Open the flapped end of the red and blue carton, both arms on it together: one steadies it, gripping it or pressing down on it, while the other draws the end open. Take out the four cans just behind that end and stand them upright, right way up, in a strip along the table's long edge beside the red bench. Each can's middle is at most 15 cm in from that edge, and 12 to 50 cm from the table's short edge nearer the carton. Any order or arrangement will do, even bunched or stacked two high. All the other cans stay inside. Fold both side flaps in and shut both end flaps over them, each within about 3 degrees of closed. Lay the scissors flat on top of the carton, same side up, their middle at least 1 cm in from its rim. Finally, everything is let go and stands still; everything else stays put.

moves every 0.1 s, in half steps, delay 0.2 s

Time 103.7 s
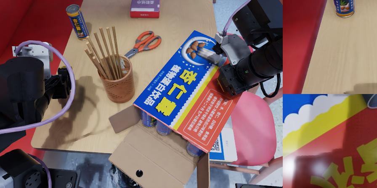C559 R550609322485594532592501540000 L437602332487542590599513508061

R500504500 L534486444490514503500
R500504500 L536486448490516503500
R500504500 L539488449490518506500
R500504500 L542490449491516508500
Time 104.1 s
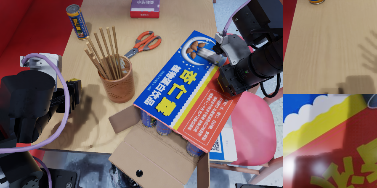C559 R550609322485594532592501540000 L444602324498547588599512496061

R500504500 L545492450492516510500
R500504500 L547492451493516509500
R500504500 L522490470497506507500
R500504500 L523488472499502505500
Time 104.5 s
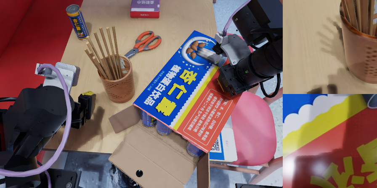C559 R550609322485594532592501540000 L458602314515554583596512475061

R500504500 L531488470501502506500
R500504500 L551488457501508509500
R500504500 L532488472504504507500
R500504500 L528488476508498505500
